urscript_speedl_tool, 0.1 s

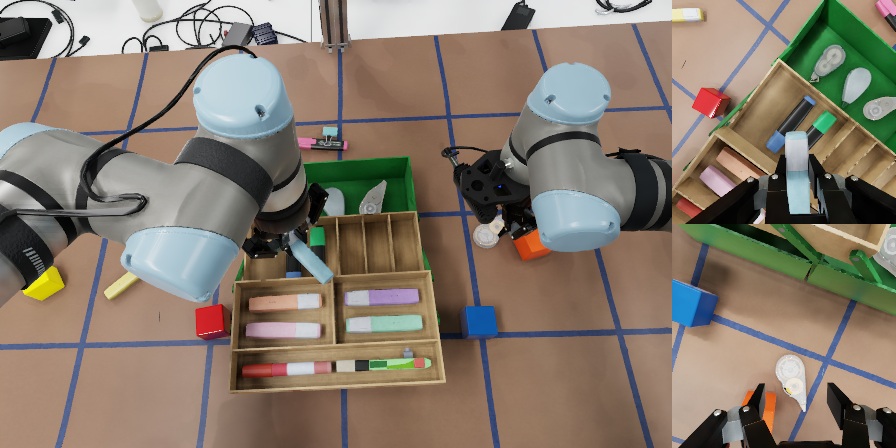R 238 694 321, 1 100 0, -39 0 92, 63. L -94 585 236, 0 100 -1, 74 1 67, 23. Camera 793, -5 91 41, 100 5 0

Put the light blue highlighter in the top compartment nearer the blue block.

speedl(in_tool([0.003, 0.002, -0.001, 0.03, -0.02, -0.02]), a=5) # right
rq_move(71) # right
speedl(in_tool([-0.196, -0.032, 0.000, -0.01, 0.00, -1.24]), a=5) # left
rq_move(254) # left
